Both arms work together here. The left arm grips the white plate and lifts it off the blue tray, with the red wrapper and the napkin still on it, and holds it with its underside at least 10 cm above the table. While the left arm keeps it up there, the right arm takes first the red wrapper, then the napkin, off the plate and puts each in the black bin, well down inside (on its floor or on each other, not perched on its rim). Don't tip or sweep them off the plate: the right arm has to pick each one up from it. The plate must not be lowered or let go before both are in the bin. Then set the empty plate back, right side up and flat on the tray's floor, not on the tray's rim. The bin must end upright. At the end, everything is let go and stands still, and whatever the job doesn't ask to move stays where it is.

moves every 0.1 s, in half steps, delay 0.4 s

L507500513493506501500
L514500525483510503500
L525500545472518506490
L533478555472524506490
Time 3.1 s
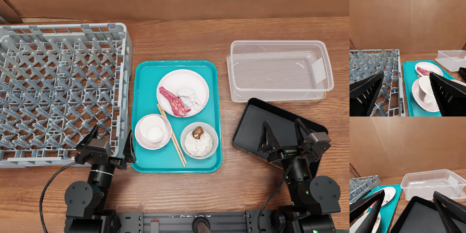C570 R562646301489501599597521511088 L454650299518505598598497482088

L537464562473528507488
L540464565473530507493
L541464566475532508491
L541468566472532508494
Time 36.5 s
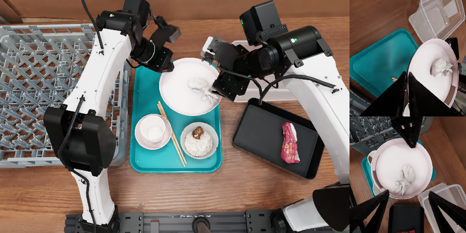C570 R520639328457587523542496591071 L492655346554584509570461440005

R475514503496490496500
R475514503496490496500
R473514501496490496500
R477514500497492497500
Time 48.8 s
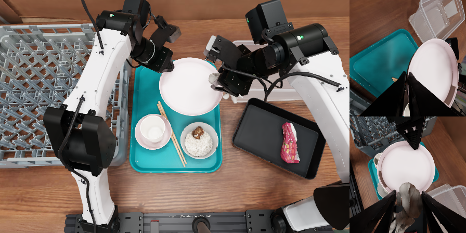C570 R523638326452585521543502590044 L492655346554584509570461440005

R574532486497534494500
R571544486499534493500
R568550486497534494500
R562558486497532494500
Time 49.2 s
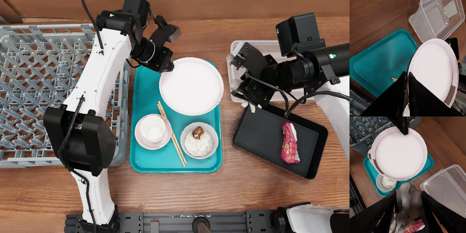C570 R536639321457586528557502582044 L493655346554584509570461440005

R558564487497532494500
R552568487497530494500
R552570487494530494500
R552572487494530494500
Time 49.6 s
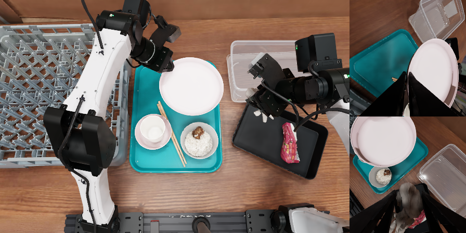C570 R547646318463587534570501572044 L493655346554584509570461440005

R552570487497528494500
R545574489497526494500
R541576490497524494500
R535572490496520496500
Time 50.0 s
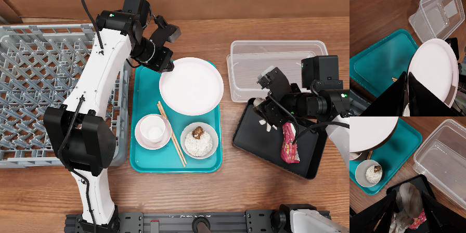C570 R555657316469588537579502562044 L493655346554584509570461440005

R528576492496516496500
R520582497496512496500
R514578494494510497500
R511584492492510497500
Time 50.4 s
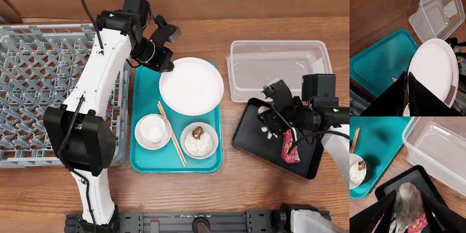C570 R562669314474588540585501553044 L493655346554584509570461440005

R510588493494508497500
R510572493492508497500
R507560487489506497500
R508546497496506496500
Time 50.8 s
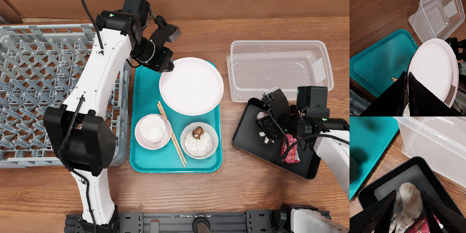C570 R564681314476587542587500549044 L493655346554584509570461440005

R507536499497506497500
R507528493494506497500
R507518496494506497524
R507514499496506496524
